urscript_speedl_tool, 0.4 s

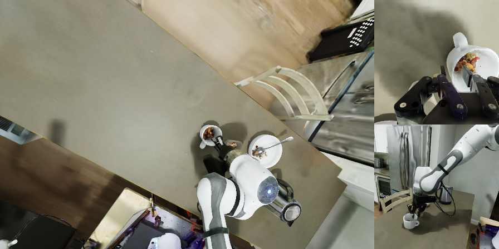R 264 703 -192, -6 99 11, -42 -12 90, 36. Camera 771, 19 97 -14, 98 -19 0

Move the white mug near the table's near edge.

speedl(in_tool([0.001, 0.000, 0.020, 0.00, 0.00, 0.00]), a=5)
rq_move(152)
